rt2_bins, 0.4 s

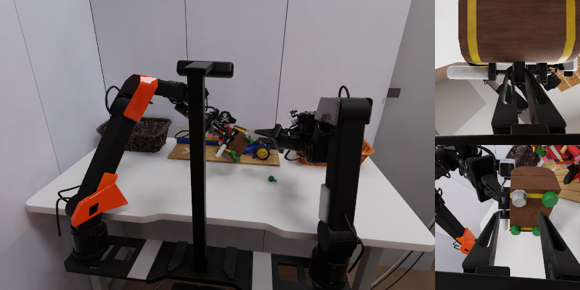R 326 -137 168, 47 88 -8, 52 -35 -78, 43. L 334 -21 161, -12 -85 -51, 63 -46 62, 12. Camera -556 -117 520, 90 13 -41, 14 -99 1

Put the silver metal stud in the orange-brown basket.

0 128 128 129 128 127 128 140 128 128 128 128 128 128 255
